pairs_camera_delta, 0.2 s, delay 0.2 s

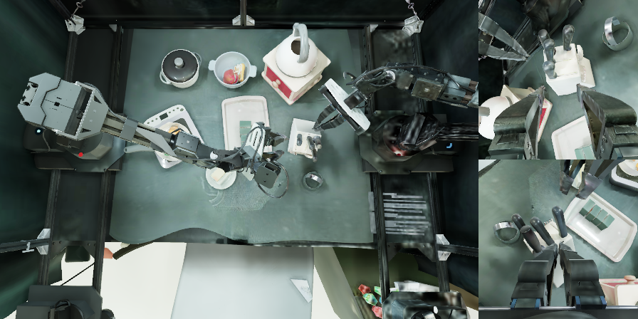R 206 -85 792, -52 45 73, -66 -75 0, 0. L 115 -36 796, 83 -15 54, -21 81 54, 36. Camera 946, -1 -18 -98

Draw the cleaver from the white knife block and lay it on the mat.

R: position x=+1 y=+5 z=+9 rotation rx=-1.3 ry=+1.8 rz=-0.7 | L: position x=+2 y=-6 z=-6 rotation rx=-0.8 ry=+0.9 rz=-0.6 grip=-1
